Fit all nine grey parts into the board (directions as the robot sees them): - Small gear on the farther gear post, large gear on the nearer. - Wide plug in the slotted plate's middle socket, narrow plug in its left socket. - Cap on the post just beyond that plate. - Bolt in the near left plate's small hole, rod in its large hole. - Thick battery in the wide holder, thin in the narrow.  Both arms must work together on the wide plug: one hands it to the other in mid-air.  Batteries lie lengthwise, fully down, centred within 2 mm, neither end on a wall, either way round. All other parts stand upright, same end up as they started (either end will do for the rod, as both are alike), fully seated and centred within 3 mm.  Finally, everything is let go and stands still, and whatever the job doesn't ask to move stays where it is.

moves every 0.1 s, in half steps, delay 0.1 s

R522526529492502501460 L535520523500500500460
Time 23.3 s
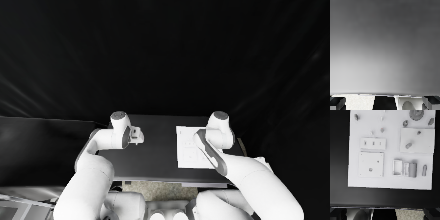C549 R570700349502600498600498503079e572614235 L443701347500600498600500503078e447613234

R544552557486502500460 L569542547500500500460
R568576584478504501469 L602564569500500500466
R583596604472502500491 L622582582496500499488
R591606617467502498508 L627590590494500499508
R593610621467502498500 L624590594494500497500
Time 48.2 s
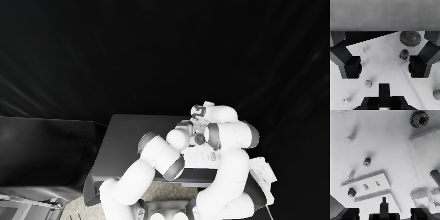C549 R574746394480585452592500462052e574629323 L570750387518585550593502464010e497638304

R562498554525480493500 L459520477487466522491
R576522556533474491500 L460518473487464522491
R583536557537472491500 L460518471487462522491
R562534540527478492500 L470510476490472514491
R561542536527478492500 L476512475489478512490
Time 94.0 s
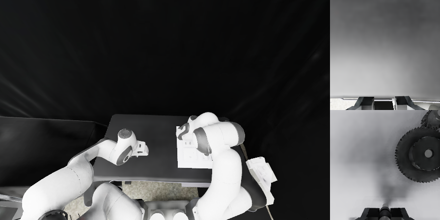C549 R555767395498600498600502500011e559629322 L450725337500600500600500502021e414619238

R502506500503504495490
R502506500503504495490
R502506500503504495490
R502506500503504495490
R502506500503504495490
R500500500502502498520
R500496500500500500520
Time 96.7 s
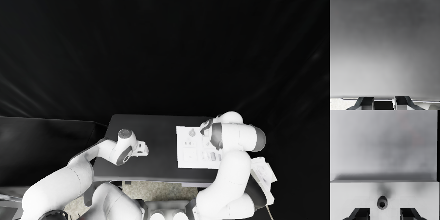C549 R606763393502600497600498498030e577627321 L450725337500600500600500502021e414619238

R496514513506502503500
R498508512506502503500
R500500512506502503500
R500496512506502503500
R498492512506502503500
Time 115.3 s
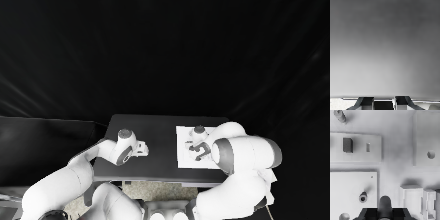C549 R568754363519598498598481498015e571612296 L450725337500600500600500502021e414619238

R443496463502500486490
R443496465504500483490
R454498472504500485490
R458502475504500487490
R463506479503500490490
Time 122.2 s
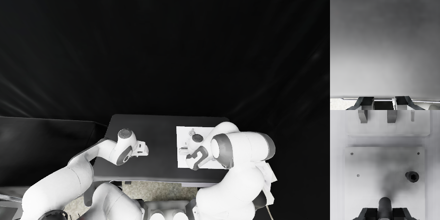C549 R555763354501600501600499498015e572615303 L450725337500600500600500502021e414619238

R498508502
R498508502
R498506502
R498506502
R498500502500500500538
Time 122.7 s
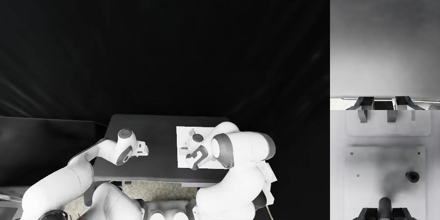C549 R555763354501600501600499498015e572615303 L450725337500600500600500502021e414619238

R500496500500500500538
R500484500500500500534
R498470502500500500512
R500458502
R503446504
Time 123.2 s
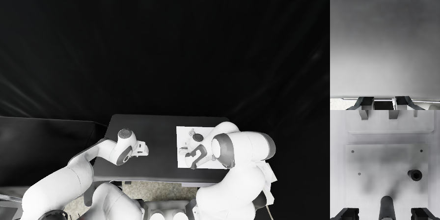C549 R554763354499600498600501498052e573615303 L450725337500600500600500502021e414619238

R527438504501498494500
R547436502499498494500
R585446499489498493500
R615458498483500494500
R637472499477500495500
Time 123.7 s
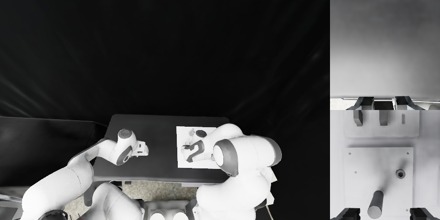C549 R560757354498600492600502498051e572612296 L450725337500600500600500502021e414619238

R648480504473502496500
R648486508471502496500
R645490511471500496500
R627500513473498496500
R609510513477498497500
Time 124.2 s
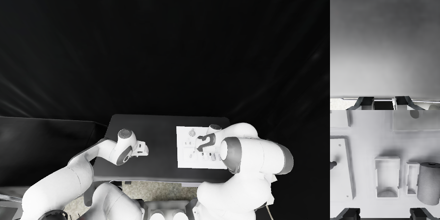C549 R586754353498596474600501497051e579612295 L450725337500600500600500502021e414619238

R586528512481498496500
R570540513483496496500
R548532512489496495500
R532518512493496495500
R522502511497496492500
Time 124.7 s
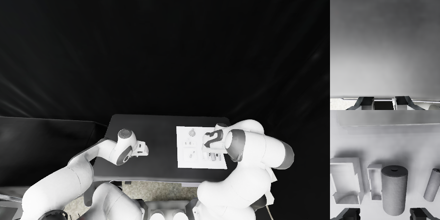C549 R598760353496593463600503496051e587616303 L450725337500600500600500502021e414619238

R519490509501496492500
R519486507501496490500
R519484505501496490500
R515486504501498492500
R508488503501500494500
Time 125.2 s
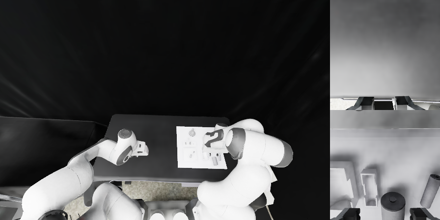C549 R600761354497592462600502498051e588618305 L450725337500600500600500502021e414619238

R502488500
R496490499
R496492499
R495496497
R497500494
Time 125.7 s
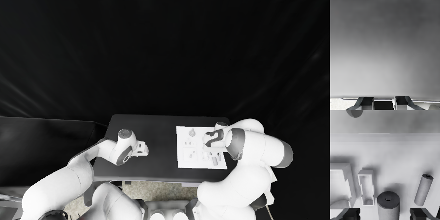C549 R601759355500593462600500498051e587617304 L450725337500600500600500502021e414619238

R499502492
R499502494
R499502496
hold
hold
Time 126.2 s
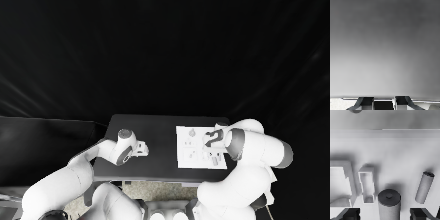C549 R601759354500592462600500498051e587617304 L450725337500600500600500502021e414619238

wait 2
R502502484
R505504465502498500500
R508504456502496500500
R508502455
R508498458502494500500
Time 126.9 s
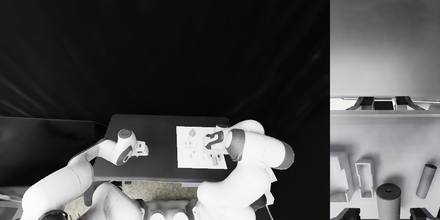C549 R601760350500593462600499498051e587616302 L450725337500600500600500502021e414619238

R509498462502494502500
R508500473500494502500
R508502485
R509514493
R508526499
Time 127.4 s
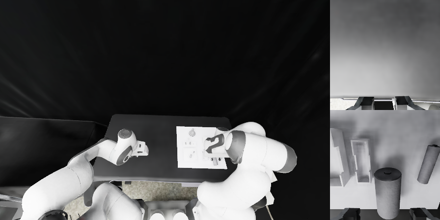C549 R601760345502592462600498500051e586615300 L450725337500600500600500502021e414619238

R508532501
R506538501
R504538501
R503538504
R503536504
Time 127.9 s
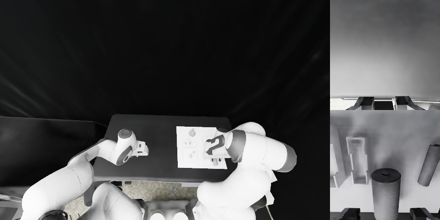C549 R602762344502593463600498502051e586616301 L450725337500600500600500502021e414619238

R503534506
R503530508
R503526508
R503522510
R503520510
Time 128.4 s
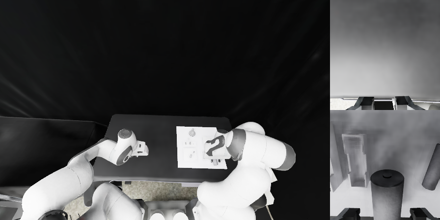C549 R602764343502593463600499502051e588617303 L450725337500600500600500502021e414619238

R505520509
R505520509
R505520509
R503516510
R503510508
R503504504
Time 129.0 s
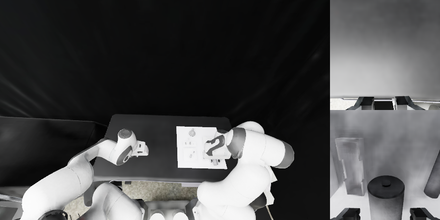C549 R602767344501593462600499502051e589618305 L450725337500600500600500502021e414619238

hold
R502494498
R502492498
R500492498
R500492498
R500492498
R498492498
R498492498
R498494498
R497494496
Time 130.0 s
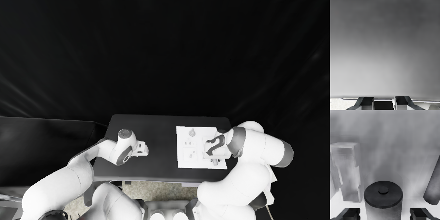C549 R602768345501593462600500501051e590619306 L450725337500600500600500502021e414619238

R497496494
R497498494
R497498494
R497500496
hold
